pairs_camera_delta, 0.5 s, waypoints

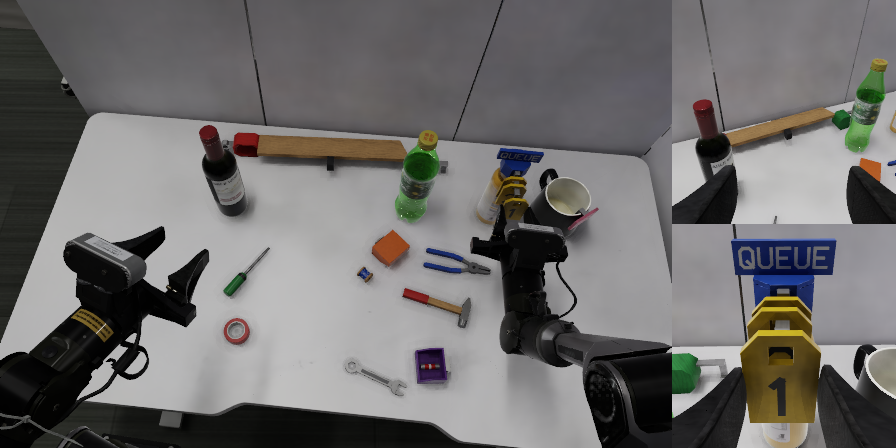R 293 -15 879, 11 -78 61, 99 10 -4, 37. L -192 31 653, 44 -59 68, 88 41 -22, 60. Camera 938, 0 -46 -89

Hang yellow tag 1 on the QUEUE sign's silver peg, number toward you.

R: position x=+0 y=-2 z=-1 rotation rx=+1.1 ry=+0.1 rz=+0.1 grip=-11 | L: position x=+0 y=+0 z=+0 grip=+1
